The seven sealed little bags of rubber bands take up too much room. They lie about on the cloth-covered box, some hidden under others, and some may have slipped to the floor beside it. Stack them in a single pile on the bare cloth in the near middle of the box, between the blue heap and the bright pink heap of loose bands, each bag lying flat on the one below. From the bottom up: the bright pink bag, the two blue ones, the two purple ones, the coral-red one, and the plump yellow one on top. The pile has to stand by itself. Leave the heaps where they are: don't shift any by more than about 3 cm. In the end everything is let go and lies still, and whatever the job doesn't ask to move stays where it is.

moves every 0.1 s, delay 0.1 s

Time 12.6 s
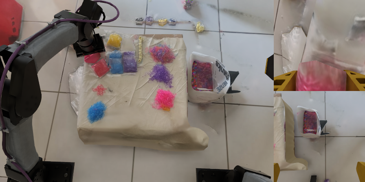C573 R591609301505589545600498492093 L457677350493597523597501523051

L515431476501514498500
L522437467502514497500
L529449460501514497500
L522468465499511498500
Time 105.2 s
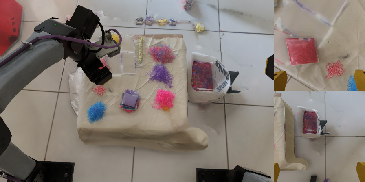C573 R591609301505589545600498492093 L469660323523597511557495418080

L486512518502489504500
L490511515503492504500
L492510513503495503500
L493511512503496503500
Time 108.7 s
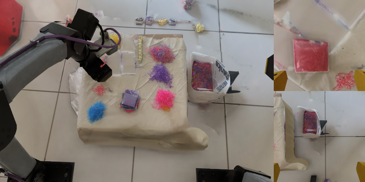C573 R591609301505589545600498492093 L468667326522597512564495423080

L495521512503499504500
L495518512503499503500
L495516513504499503500
L494514511503499503500
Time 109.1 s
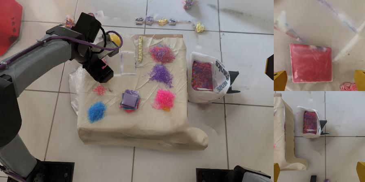C573 R591609301505589545600498492093 L468673328522597512564495423080

L494513510503499503500
L494512511503499504500
L494513510503499504500
L494513509503499504500
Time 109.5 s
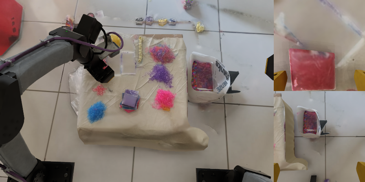C573 R591609301505589545600498492093 L469675329522597512564495423080

L494511509503499504500
L493509508503499504500
L493507508503499504500
L493506507502499504500
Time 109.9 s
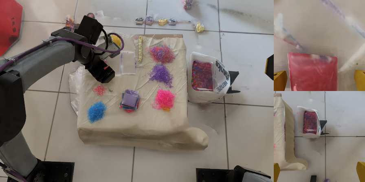C573 R591609301505589545600498492093 L469677329522597513564496423080

L493506507502499504500
L493506507502499504500
L493505507502499504500
L493505507502499504500
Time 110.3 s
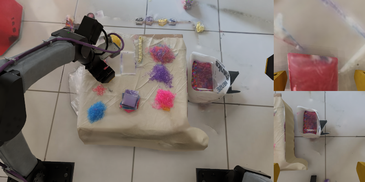C573 R591609301505589545600498492093 L469677329522597513564496423080

L493505507502499504500
L493505507502499504500
L493504507502499504500
L493504507502499504500
L494503507502499503500
L494503507502499503500
L494503507502499503495
L494503507502499503495
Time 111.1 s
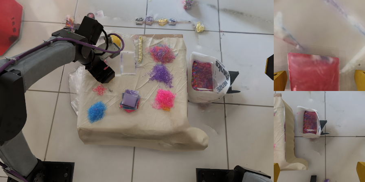C573 R591609301505589545600498492093 L469678329521597513564496424079

L495503506502499503494
L495502506502499502494
L495502505502500502494
L496502505501500502494
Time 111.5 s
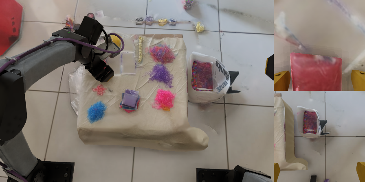C573 R591609301505589545600498492093 L468678330520597514565498424070

L497502504501500502494
L497502504501500501494
L497502503501500501494
L497502503501500501494
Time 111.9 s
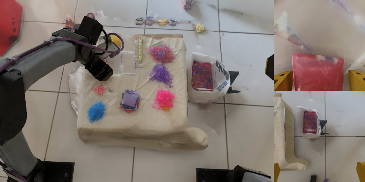C573 R591609301505589545600498492093 L468678330519597514565498424061

L498502503501500501494
L498502503501500501494
L498502503501500501494
L498502502501500501494
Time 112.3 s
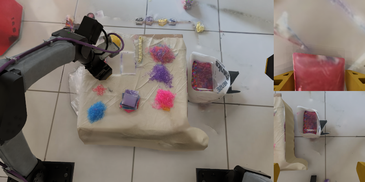C573 R591609301505589545600498492093 L468678330519597514565498424055

L498502502501500501494
L498502502500500501495
L498502502500500501495
L498490502500500501507
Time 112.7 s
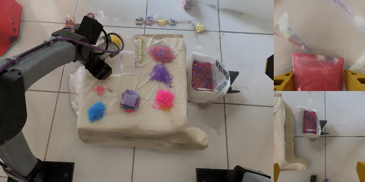C573 R591609301505589545600498492093 L468678330519597515565498424053

L497479502
L500459497500504501500
L503440493501509501500
L510431477501513501500
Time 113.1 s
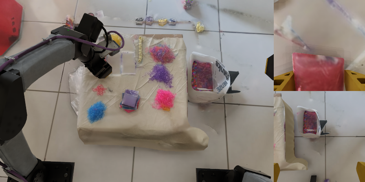C573 R591609301505589545600498492093 L468674331519597513564498423053

L516426462502516500500
L520435452501516500500
L521448450501515500500
L519459453500513500500
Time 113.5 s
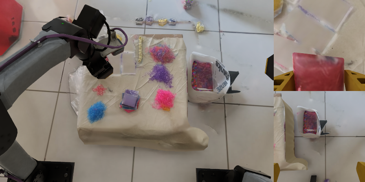C573 R591609301505589545600498492093 L473659323521597513554500416053

L516465454499511500500
L514468452499511500500
L514470451499511500500
L514472450499510500500
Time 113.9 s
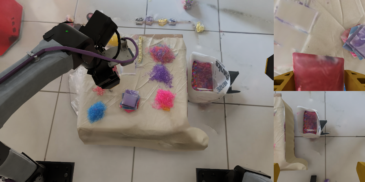C573 R591609301505589545600498492093 L480651311522597511543500410053

L514475451499509501500
L511478455498508501500
L505482465499505501500
L503490474499503501500
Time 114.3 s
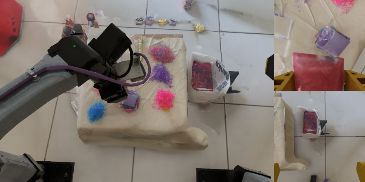C573 R591609301505589545600498492093 L487646299524597508531500405053

L503495480500502500500
L504498481500503501500
L505498484501503500500
L504494489
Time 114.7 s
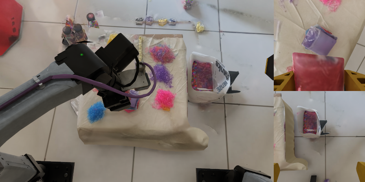C573 R591609301505589545600498492093 L490647294523597505527498404053

L501497494
L501498498
L502500500
L503500501
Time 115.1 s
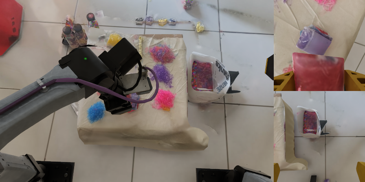C573 R591609301505589545600498492093 L490649292522598504526498403053

L504502502
L503502501
L502501501
L502499500
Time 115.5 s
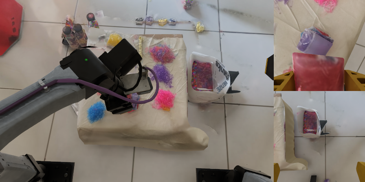C573 R591609301505589545600498492093 L491650292523597505526498403053

hold
hold
hold
hold
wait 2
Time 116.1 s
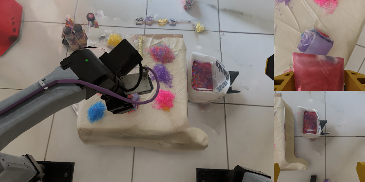C573 R591609301505589545600498492093 L491650292523597505526499404053

hold
hold
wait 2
L504508503
L507516506
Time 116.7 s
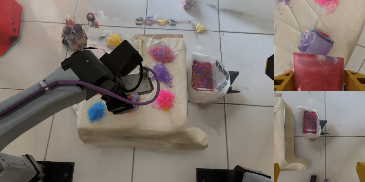C573 R591609301505589545600498492093 L491650292523597506527500404053

L509519507
L509521508
L509521507
L508518506
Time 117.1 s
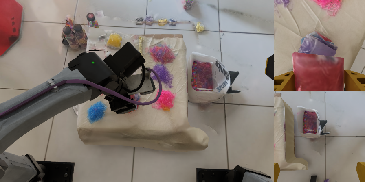C573 R591609301505589545600498492093 L493654294523597506527500404053

L507515505
L506513505
L504513504
L504514504
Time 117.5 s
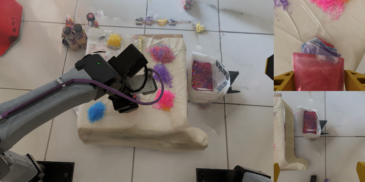C573 R591609301505589545600498492093 L495658295524597507526500404053

L503513503
L502512503
L502511502
L501509501
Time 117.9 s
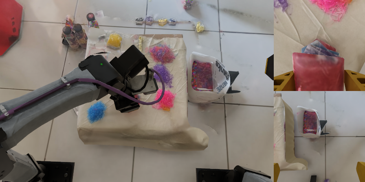C573 R591609301505589545600498492093 L496660296524597507526500404053

L501508501
L500507501
L500507500
L500507500
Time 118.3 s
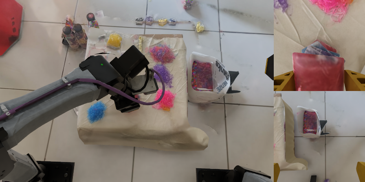C573 R591609301505589545600498492093 L496660296524597507526500404053

L500507500
L500507500
L500507500
L500507500
L500506500
L500503500
hold
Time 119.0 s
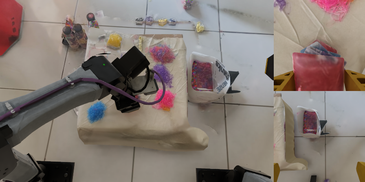C573 R591609301505589545600498492093 L496662296523597506526500404053

hold
hold
L500499500500500500520
L500499500500500500520
L500499500500500500513
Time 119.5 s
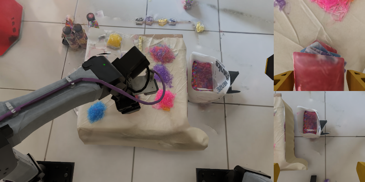C573 R591609301505589545600498492093 L496662296523597506526500404066

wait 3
L500487500
L500475500
L497462509500492500500
L494451517500485499500
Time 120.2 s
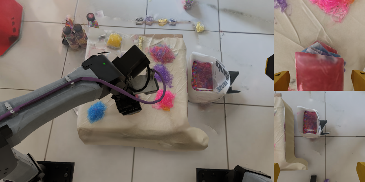C573 R591609301505589545600498492093 L497658297524597507527500404072

L486461527500479500500
L478476534499476501500
L476491528497480503500
L477501530497480503500
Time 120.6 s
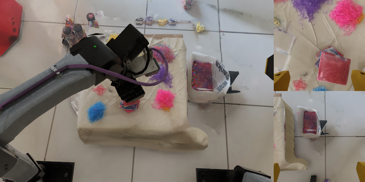C573 R591609301505589545600498492093 L497649306526596514543501410072

L479503533497480502500
L483501530498482501500
L483500535500481500500
L482500537500480500500
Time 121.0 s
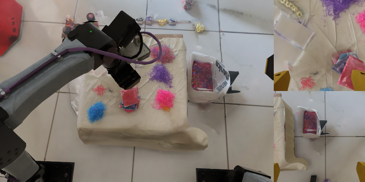C573 R591609301505589545600498492093 L492651316522596516559500420072

L485499533501483500500
L483501537501481500500
L482502538501480500500
L486500535501482500500
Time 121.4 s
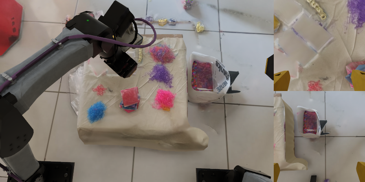C573 R591609301505589545600498492093 L488654327518596519574500433072

L483501538501481500500
L482501539501480500500
L484500534501482500500
L481503535500481500500
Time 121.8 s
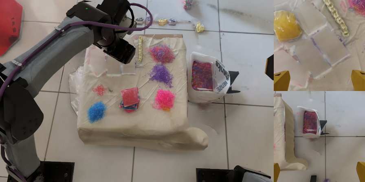C573 R591609301505589545600498492093 L485656340515596524585500447072

L481504534500480500500
L482503532500482500500
L482506528499482501500
L484507522499484501500
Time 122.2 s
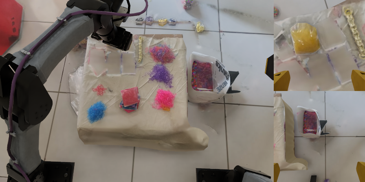C573 R591609301505589545600498492093 L482658350512595528593499463072

L486507519499486501500
L487507515499488502500
L488504513499490502500
L489504509499493502500
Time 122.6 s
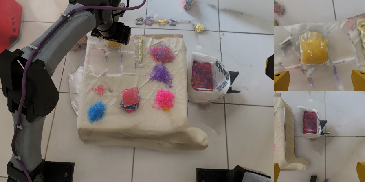C573 R591609301505589545600498492093 L481661356509595529596499473072

L490505506499495501500
L490506504499496501500
L491508504499497502500
L492510503498497502500
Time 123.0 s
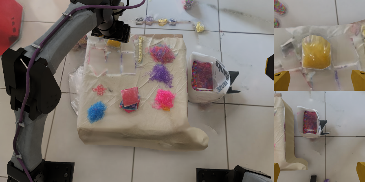C573 R591609301505589545600498492093 L480662357509595529597499476072

L492511503498497502500
L492509504499498502500
L492504504
L492501504
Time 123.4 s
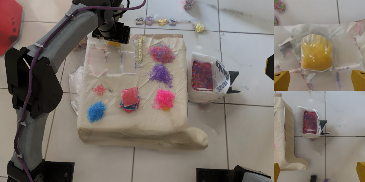C573 R591609301505589545600498492093 L480665357508596527597499476072

L493501504
L493501504
L493501504
L493501504
L493501504
L493501504
L495501503
L497501502
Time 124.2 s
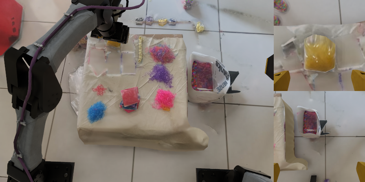C573 R591609301505589545600498492093 L478665357506596528597500478072

hold
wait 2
L501512504
L502524507500501500500
L503531509
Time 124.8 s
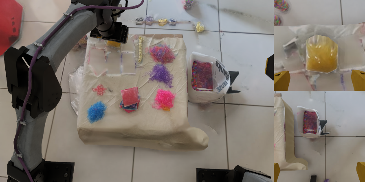C573 R591609301505589545600498492093 L478666358506596528597500478072

L502533509
L502528507
L502522507
L502515506
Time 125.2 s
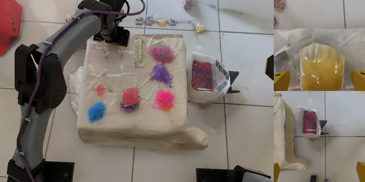C573 R591609301505589545600498492093 L479675360506596527598500478072

L501511504
L501509502
L500508501
L500508500
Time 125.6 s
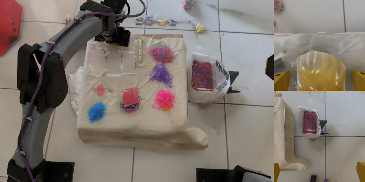C573 R591609301505589545600498492093 L480677361506596528598500478072

L499507499
L499507499499501500495
L499506499499501500495
L499506499499501500494
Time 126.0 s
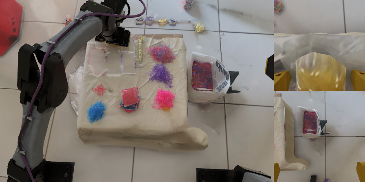C573 R591609301505589545600498492093 L480678361506596528598500478070

L499506499499501500494
L499506499499501500494
L499506499499501500494
L499505499499501500494
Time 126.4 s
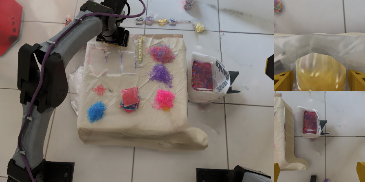C573 R591609301505589545600498492093 L480678361507596528598500478061

L499505498499501500494
L499505498499501500494
L499505497499501501494
L499505496499501501494
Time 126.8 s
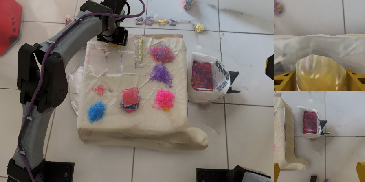C573 R591609301505589545600498492093 L480678362507595529598500478053

L499505496498501501494
L499505496498501501495
L499505496498501501495
L499493495498501501507
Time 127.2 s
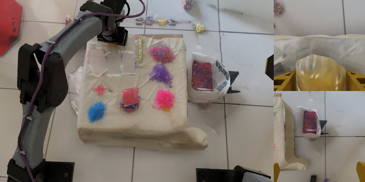C573 R591609301505589545600498492093 L480678362507595529598500478052

L499480496
L500459488498505501500
L501438481499508500500
L504431462499511500500
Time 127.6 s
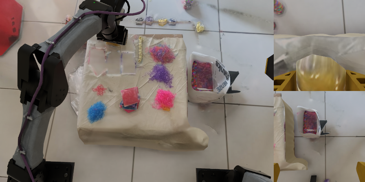C573 R591609301505589545600498492093 L479675361506596528597501476052

L505436466500509499500
L507428456503510498500
L511437452503511497500
L512450445501511498500
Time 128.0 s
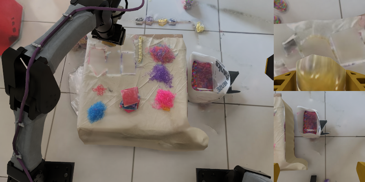C573 R591609301505589545600498492093 L478662351506596526595502470052

L513454448502511497500
L511462460502508497500
L509462461502508497500
L510461460503508496500
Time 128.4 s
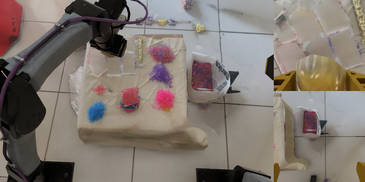C573 R591609301505589545600498492093 L480656339507597525593503463052

L509459452502509496500
L510461460503508496500
L510460460503508496500
L508463456502508496500
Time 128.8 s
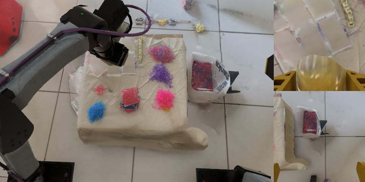C573 R591609301505589545600498492093 L482650329510596526590502457052

L506465448500508497500
L505466456501507497500
L504465456501506497500
L502467453500506497500
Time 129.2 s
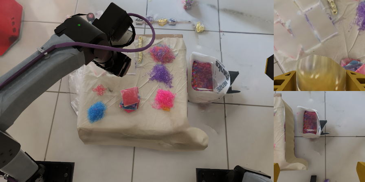C573 R591609301505589545600498492093 L484645319512596526587502451052

L502467446499507498500
L501470454499505498500
L502473454500505498500
L502479451499504498500
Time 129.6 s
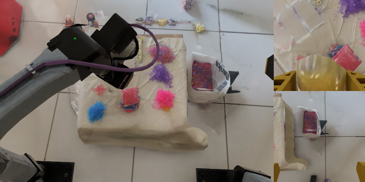C573 R591609301505589545600498492093 L487639308515596525583501444052

L503483446499505499500
L502482456500504498500
L501491472500502498500
L500499485501501498500
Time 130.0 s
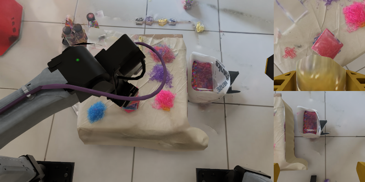C573 R591609301505589545600498492093 L490639295517596522578500438052

L501505489
L505503492502502497500
L509498495503502496500
L509497498503501495500
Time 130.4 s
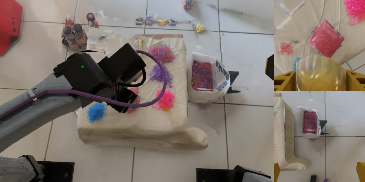C573 R591609301505589545600498492093 L489644293515597520578501437052

L508497499503501496500
L507499499503501497500
L507500499502501497500
L507502499502501497500
